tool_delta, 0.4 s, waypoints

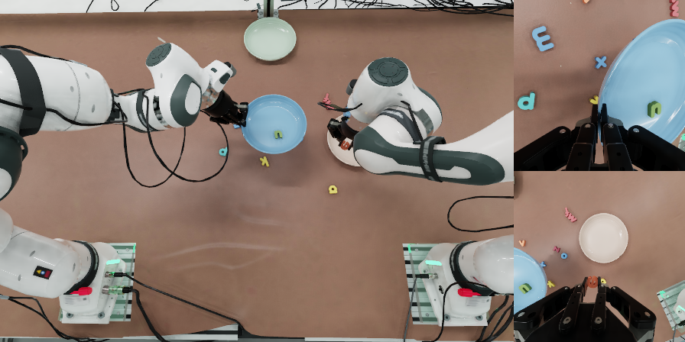R 237 858 377, 2 100 5, 88 0 -47, 25. L -62 888 462, 46 89 0, 89 -46 -1, 6. Camera 1044, -2 94 33, 100 2 0

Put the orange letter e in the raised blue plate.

R502410481500494492475 L500500500500500500495
